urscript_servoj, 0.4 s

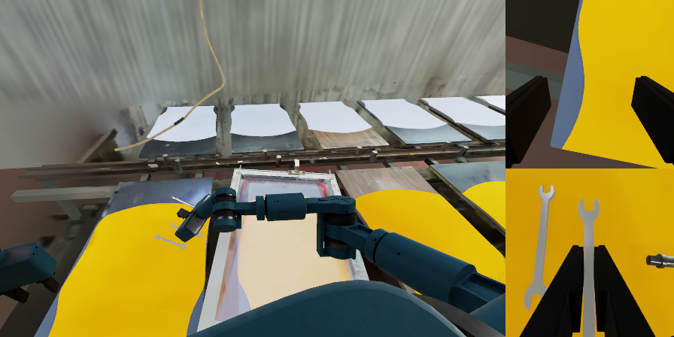R joints 152 -96 8 69 43 -55 -151, 572 52 44, 40 47 -79, 76 -65 0, 7. L joints -121 -86 108 -113 -19 140 -30, 452 414 106, 0 0 -100, 2 -100 0, 58. Torso joints 188. Base. Head -20 40. Camera 54 -19 698, 72 -26 -64, -34 -94 0
servoj([2.6549, -1.6759, 0.1321, 1.1972, 0.7472, -0.9561, -2.6276]) # right
rq_move(231) # right
servoj([-2.1034, -1.5071, 1.8924, -1.9749, -0.3360, 2.4405, -0.5272]) # left
rq_move(50) # left
set_torso([0.188])
set_base([0.000, 0.000, 0.0000])
set_head([-0.3482, 0.6954])

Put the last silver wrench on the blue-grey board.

servoj([2.6333, -1.6800, 0.1190, 1.1688, 0.7352, -0.9248, -2.6334]) # right
rq_move(255) # right
rq_move(49) # left
